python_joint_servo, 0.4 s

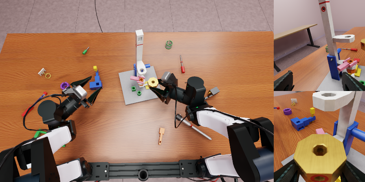R joints 13 94 30 41 -43 -13, 349 -55 144, 52 81 -27, 84 -55 -3, 44. L joints 17 86 17 73 62 11, 327 194 215, 71 -71 3, -68 -69 -24, 57. Camera 58 35 795, 37 -1 -93, -2 -100 1
right.servo_j([0.235, 1.639, 0.530, 0.722, -0.744, -0.224])
right.gripper.move(0.044)
left.servo_j([0.291, 1.503, 0.290, 1.266, 1.074, 0.188])
left.gripper.move(0.057)

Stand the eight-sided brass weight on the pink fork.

right.servo_j([0.353, 1.830, 0.681, 0.819, -0.587, -0.151])
right.gripper.move(0.000)
left.servo_j([0.331, 1.540, 0.226, 1.288, 1.055, 0.012])
left.gripper.move(0.058)
